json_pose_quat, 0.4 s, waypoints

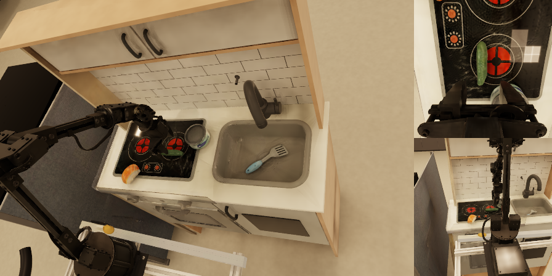R 311 -17 144, 1 0 -100, 100 5 1, 42. Camera 24 -500 767, 39 46 -80, 25 -88 -40
{"arm": {"position": [0.311, -0.017, 0.144], "rotation": [0.001, 0.689, 0.725, 0.004], "gripper": 0.042}}

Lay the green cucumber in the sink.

{"arm": {"position": [0.310, -0.001, 0.130], "rotation": [-0.004, 0.690, 0.724, 0.003]}}
